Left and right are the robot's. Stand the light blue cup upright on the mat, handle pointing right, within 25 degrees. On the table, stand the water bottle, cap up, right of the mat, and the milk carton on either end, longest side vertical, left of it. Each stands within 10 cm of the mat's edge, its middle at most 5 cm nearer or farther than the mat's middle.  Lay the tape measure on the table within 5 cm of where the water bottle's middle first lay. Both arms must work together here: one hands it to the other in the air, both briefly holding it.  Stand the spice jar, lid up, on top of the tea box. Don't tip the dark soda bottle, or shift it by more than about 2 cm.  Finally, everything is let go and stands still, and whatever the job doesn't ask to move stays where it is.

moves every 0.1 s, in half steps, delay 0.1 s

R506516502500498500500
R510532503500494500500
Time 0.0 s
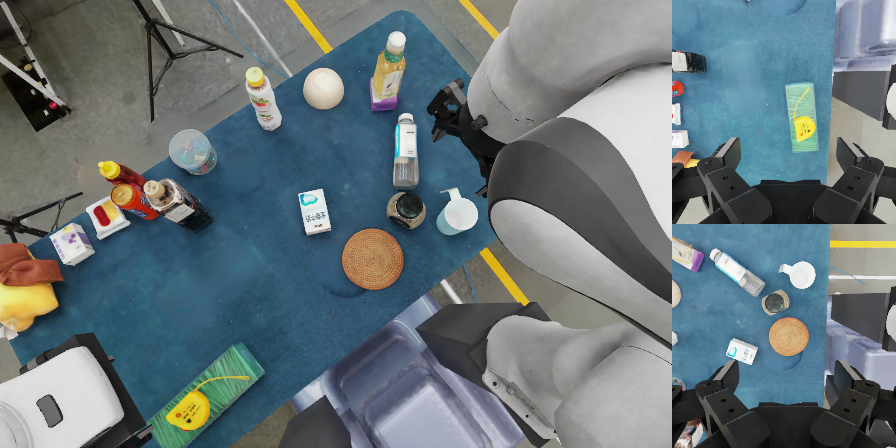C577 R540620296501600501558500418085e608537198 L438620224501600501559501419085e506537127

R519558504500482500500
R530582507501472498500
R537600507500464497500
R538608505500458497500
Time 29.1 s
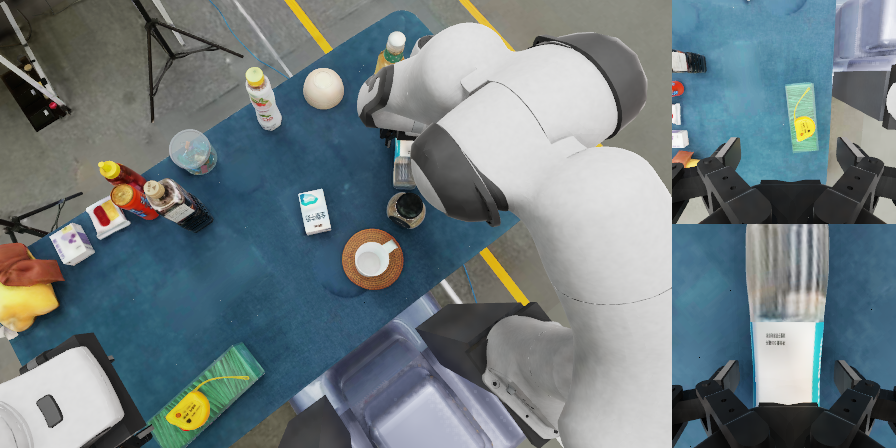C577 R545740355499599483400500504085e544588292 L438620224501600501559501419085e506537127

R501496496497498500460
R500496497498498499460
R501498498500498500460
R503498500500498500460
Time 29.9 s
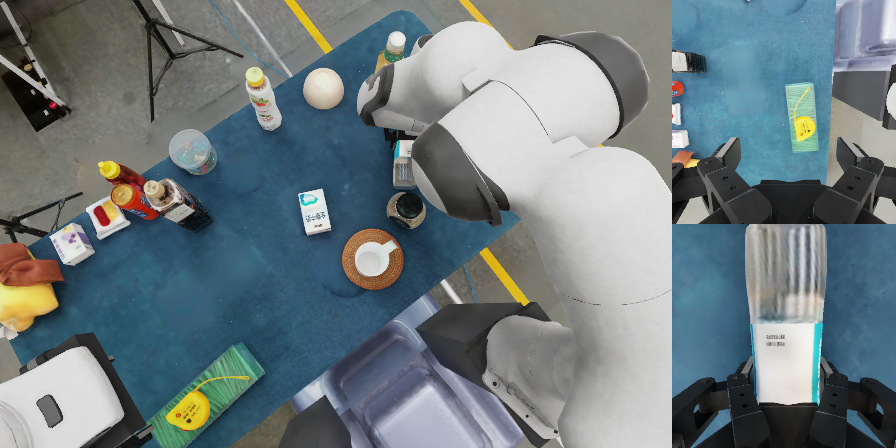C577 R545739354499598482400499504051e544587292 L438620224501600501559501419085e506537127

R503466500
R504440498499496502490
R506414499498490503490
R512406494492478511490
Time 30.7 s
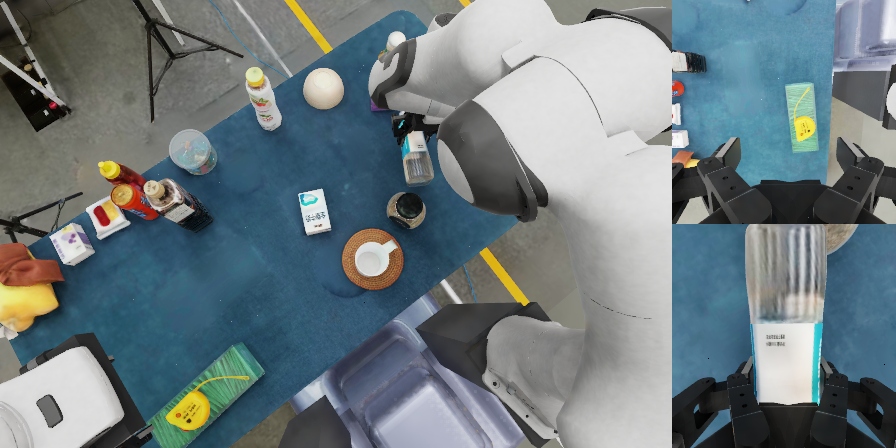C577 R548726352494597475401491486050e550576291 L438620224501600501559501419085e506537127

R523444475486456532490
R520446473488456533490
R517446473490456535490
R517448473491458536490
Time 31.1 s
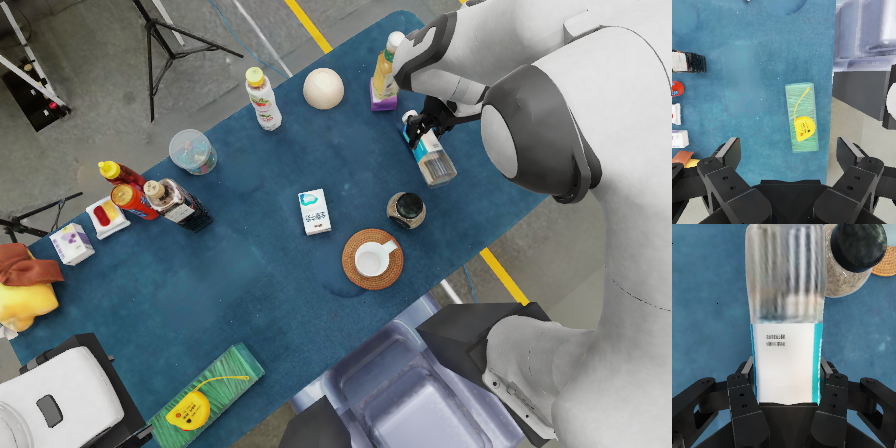C577 R553720347486593466410474466050e559571293 L438620224501600501559501419085e506537127

R518448471491460536490
R520450470493460537490
R521450468493460537490
R519452467495460538490
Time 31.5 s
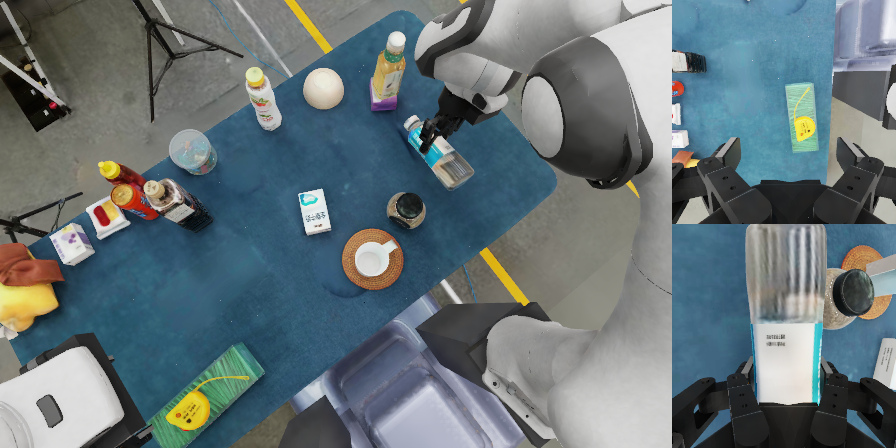C577 R556715342477588457426456449050e566567294 L438620224501600501559501419085e506537127

R519454467495462538490
R518456466495462541490
R519456464495464541490
R520458463497464542490
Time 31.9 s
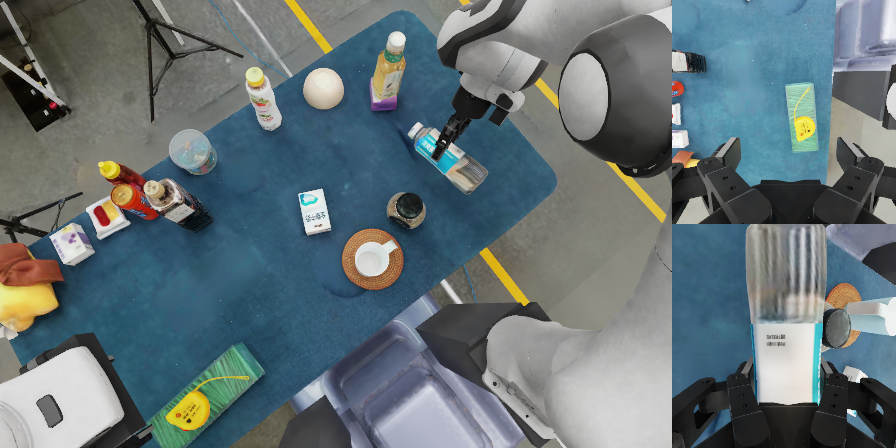C577 R560710337470581449448442438050e573565294 L438620224501600501559501419085e506537127

R520460463499466542490
R518462461501468543490
R517462460500468544490
R516464457500468544490
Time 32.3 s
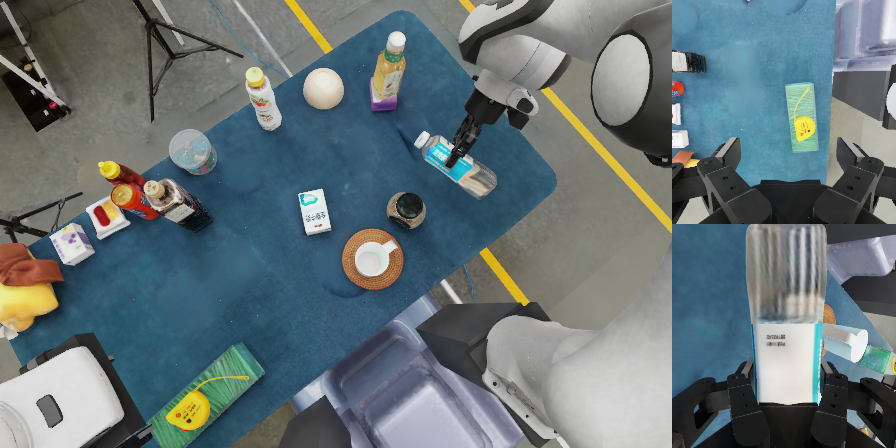C577 R563706330463573443475432431050e580564295 L438620224501600501559501419085e506537127

R515466456500470544490
R515468456501472546490
R513470455503472547490
R511474454503474547490
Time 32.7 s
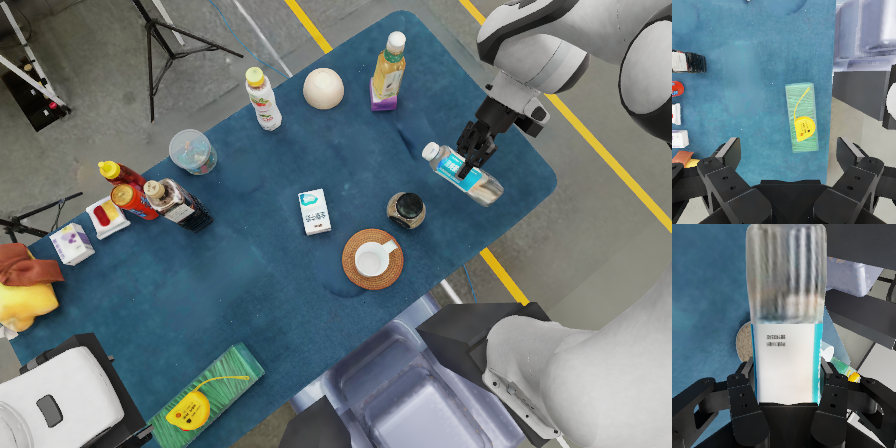C577 R566703323456564436503430428050e586564295 L438620224501600501559501419085e506537127

R510476453503474547490
R508480451505476548490
R505484452503476550490
R504490451503478550490
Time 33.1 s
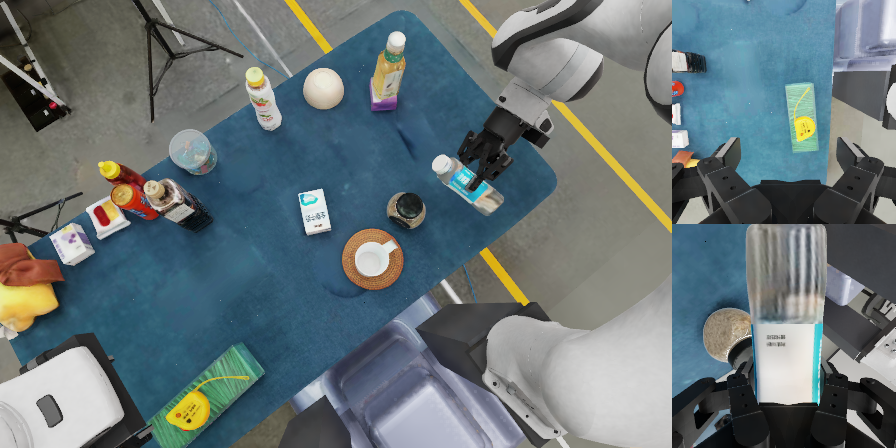C577 R568700315451554432530437428050e591564295 L438620224501600501559501419085e506537127

R503496452503480550490
R501502451505482551490
R498506452504482552490
R495510452506484554490
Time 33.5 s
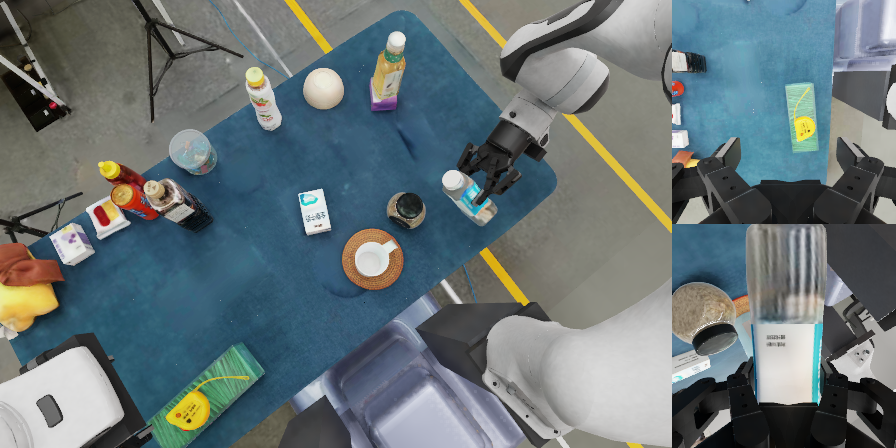C577 R568699307446543428552450431050e596566296 L438620224501600501559501419085e506537127

R491512454506484554490
R487516456506486554490
R486520458506488554490
R481526461506490554490
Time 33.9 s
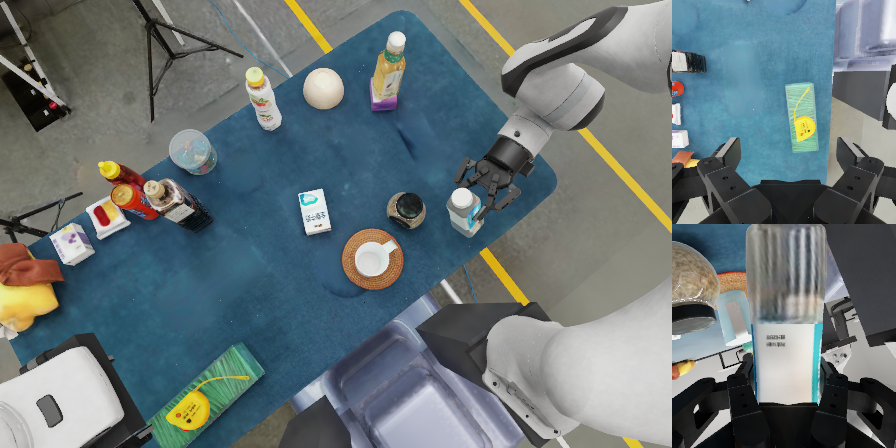C577 R567701299442532425569470434050e601571298 L438620224501600501559501419085e506537127

R480528470505492551490
R483524483503494540490
R485526497500496530490
R488524506501496523490
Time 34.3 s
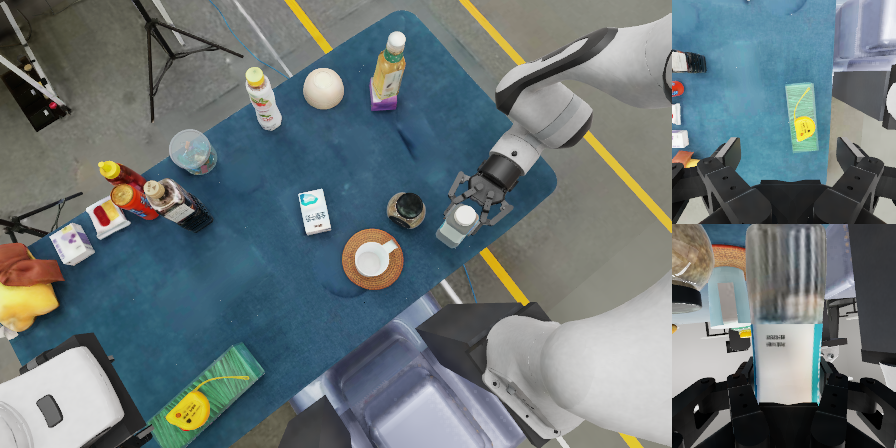C577 R564705293439522424576490436050e605578301 L438620224501600501559501419085e506537127

R489522509499498519490
R489520509498498516490
R491516509496498512490
R493516510496498509490
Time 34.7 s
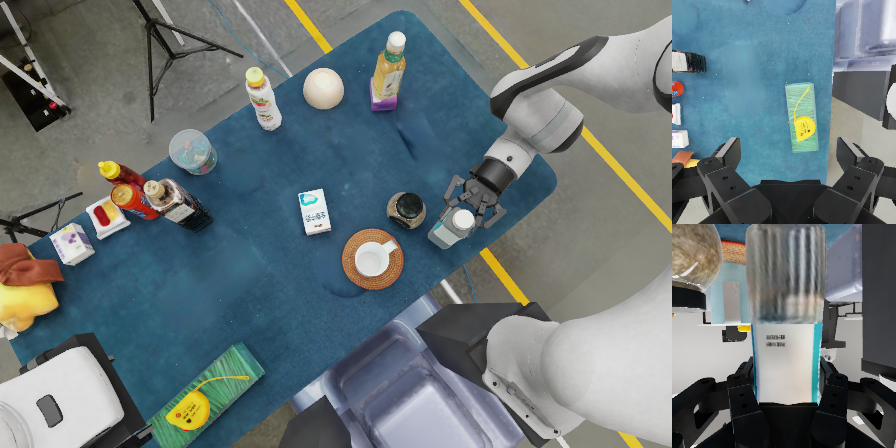C577 R563708292438519424578498437050e606582302 L438620224501600501559501419085e506537127

R493516512495500506490
R494518515495500506490
R495514514494500505490
R496510512494500505490
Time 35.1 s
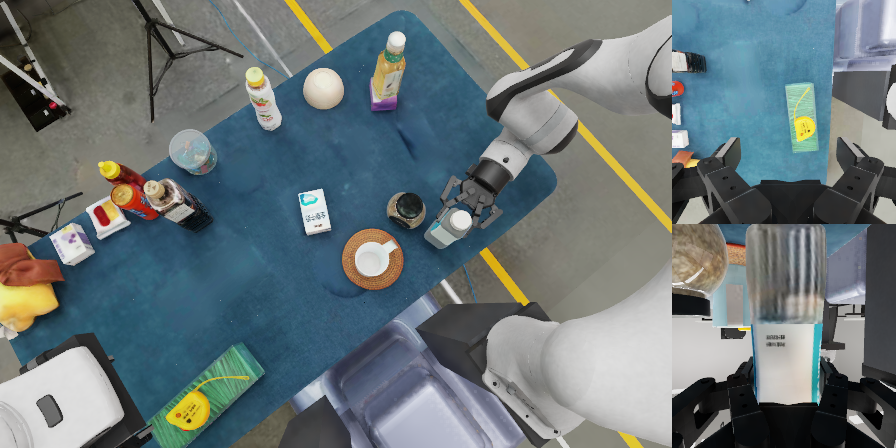C577 R562710292438518423578500437050e607585303 L438620224501600501559501419085e506537127

R497506510493500502490
R499504509493500502490
R499502509493500502490
R499502509493500502490
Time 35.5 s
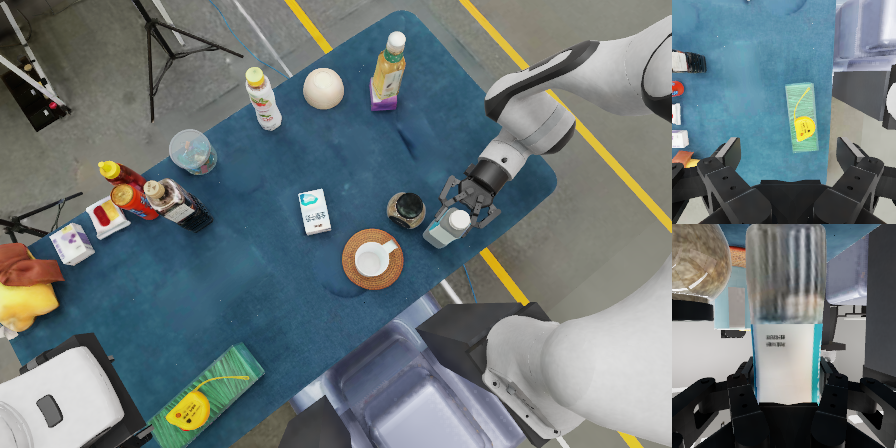C577 R561710293438517423578501437050e607586303 L438620224501600501559501419085e506537127

R500502507
R501504506
hold
hold
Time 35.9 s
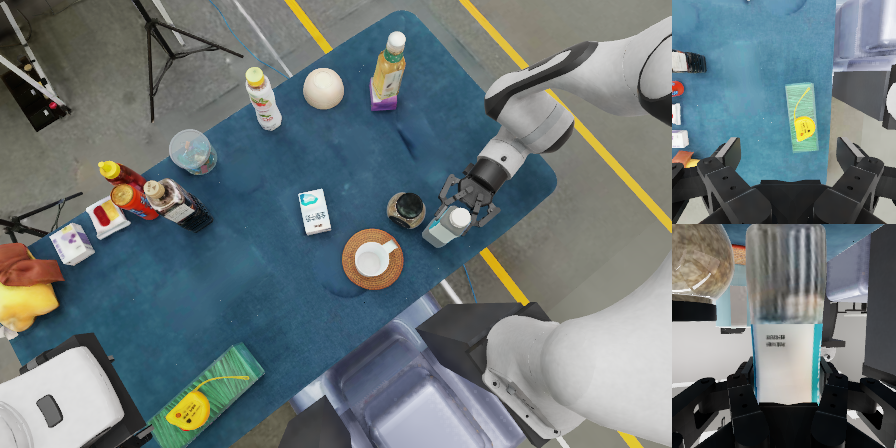C577 R561711294438515423578501438050e607588304 L438620224501600501559501419085e506537127

hold
hold
R498496499
hold
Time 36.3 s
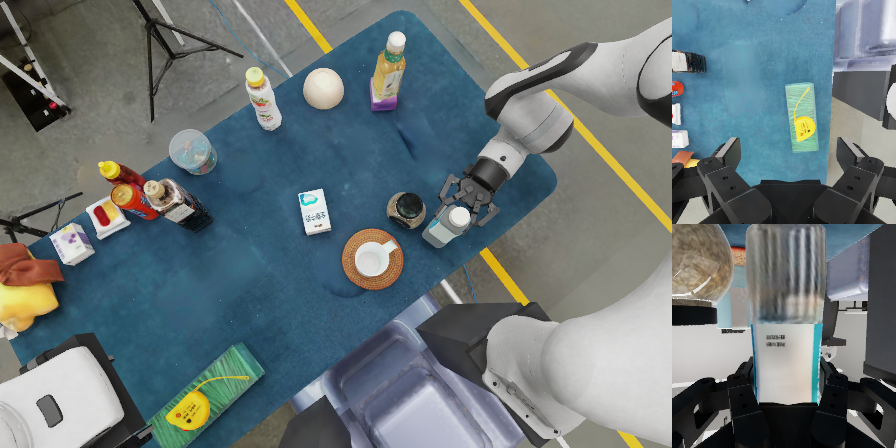C577 R561711294438514423578500437050e608589304 L438620224501600501559501419085e506537127

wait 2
R497502500
R495506504
R494512505
R490516507
R489522509
R487526511
R490530507
